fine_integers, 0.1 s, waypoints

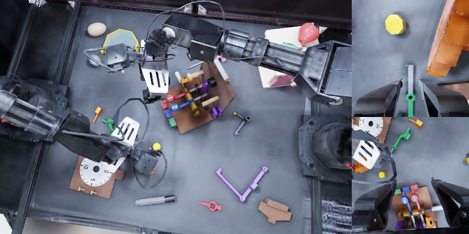R 71 100 141, -28 36 -89, 94 29 -18, 67. L -58 144 21, 20 -8 -98, -91 35 -21, 23. Camera -128 -18 718, 23 4 -97, 13 -99 -1
7135,10043,14095,-16321,-21306,-1612,6652,-5812,14439,2122,-17072,24852,-2754,2349

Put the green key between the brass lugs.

7068,10069,14110,-16320,-21299,-1601,6740,-5391,15214,1411,-17009,24545,-2522,2476
